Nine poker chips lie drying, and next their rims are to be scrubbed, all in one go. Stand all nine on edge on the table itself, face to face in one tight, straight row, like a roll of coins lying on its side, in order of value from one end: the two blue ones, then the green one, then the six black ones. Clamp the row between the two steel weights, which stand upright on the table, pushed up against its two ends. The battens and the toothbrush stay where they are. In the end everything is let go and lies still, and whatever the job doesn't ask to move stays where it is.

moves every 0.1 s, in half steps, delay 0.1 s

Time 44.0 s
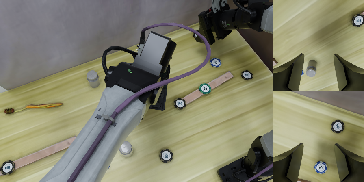C564 R556654380448568551573505568062 L504641313505588547599502486060

R506498581531506514500 L575528529502530496500
R501498574530502511500 L581534530502534496500
R494494573529498508500 L587538533502538496500
R493498571528498507500 L591540537502538496500
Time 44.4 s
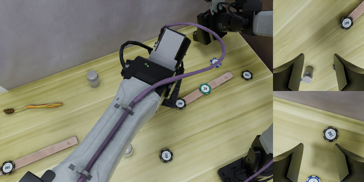C564 R557663387448564556576505565062 L513643317511588546596502473060

R494498560525498508500 L596552535502542496500
R494480557528498507500 L594558532502544496500
R495470554529496508500 L589556532502542496500
R496464547526496506500 L579560526503534495500
